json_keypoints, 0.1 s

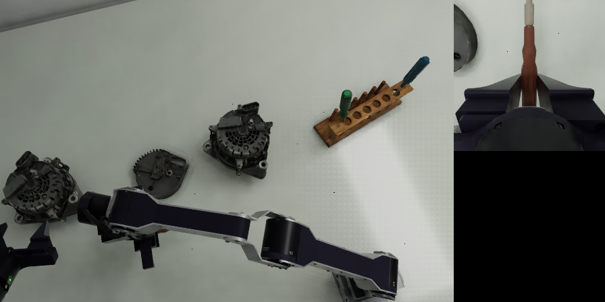R 227 154 80, 1 6 -100, -100 7 -1, 17. L 267 345 238, 74 -16 -65, 21 98 -1, 73. Camera 55 22 967, 33 -9 -94, -27 -96 0
{"right": {"points": [225.1, 146.9, 199.8, 245.4, 152.9, 80.2, 208.3, 155.4, 79.8]}, "left": {"points": [178.2, 364.9, 316.1, 276.5, 390.9, 237.1, 257.2, 299.8, 238.0]}}

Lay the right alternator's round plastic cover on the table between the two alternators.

{"right": {"points": [221.2, 165.1, 174.2, 231.7, 166.0, 54.2, 211.7, 166.6, 54.1]}, "left": {"points": [177.4, 364.4, 317.1, 276.8, 391.3, 239.6, 257.2, 299.3, 239.6]}}
